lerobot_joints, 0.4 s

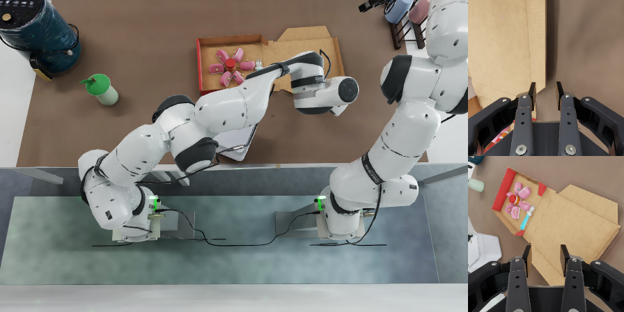R joints -9 25 -17 -76 47 78 -57, 626 -450 267, -6 71 -70, 51 -58 -63, 39. L joints -68 48 -5 -64 33 113 4, 393 -275 70, 43 10 -90, -90 -7 -44, 31. Camera -156 16 1131, 27 0 -96, -1 -100 0
{"right_j1.pos": -9.0, "right_j2.pos": 25.0, "right_j3.pos": -16.8, "right_j4.pos": -76.5, "right_j5.pos": 47.0, "right_j6.pos": 78.0, "right_j7.pos": -56.9, "right_grip.pos": 44, "left_j1.pos": -67.6, "left_j2.pos": 47.6, "left_j3.pos": -5.1, "left_j4.pos": -63.5, "left_j5.pos": 32.6, "left_j6.pos": 112.6, "left_j7.pos": 3.7, "left_grip.pos": 35}

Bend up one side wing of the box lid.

{"right_j1.pos": -9.0, "right_j2.pos": 25.0, "right_j3.pos": -16.8, "right_j4.pos": -76.5, "right_j5.pos": 47.0, "right_j6.pos": 78.0, "right_j7.pos": -56.9, "right_grip.pos": 45, "left_j1.pos": -68.0, "left_j2.pos": 49.1, "left_j3.pos": -4.4, "left_j4.pos": -62.2, "left_j5.pos": 33.2, "left_j6.pos": 112.7, "left_j7.pos": 3.8, "left_grip.pos": 35}
